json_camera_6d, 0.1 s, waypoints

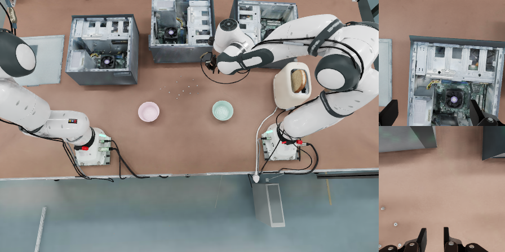R 149 -307 1141, 0 26 96, 100 3 0, 26. L -559 -609 861, 0 18 98, 99 -10 2, 89. Camera 1144, 1 -26 -97
{"right": {"position": [0.149, -0.307, 1.141], "rotation": [0.032, -0.964, 0.263, 0.999, 0.032, -0.005], "gripper": 0.026}, "left": {"position": [-0.559, -0.609, 0.861], "rotation": [-0.100, -0.979, 0.177, 0.995, -0.098, 0.022], "gripper": 0.089}}

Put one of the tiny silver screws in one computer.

{"right": {"position": [0.099, -0.287, 1.177], "rotation": [0.027, -0.965, 0.260, 1.000, 0.027, -0.002], "gripper": 0.026}, "left": {"position": [-0.559, -0.609, 0.861], "rotation": [-0.100, -0.979, 0.177, 0.995, -0.098, 0.022], "gripper": 0.089}}
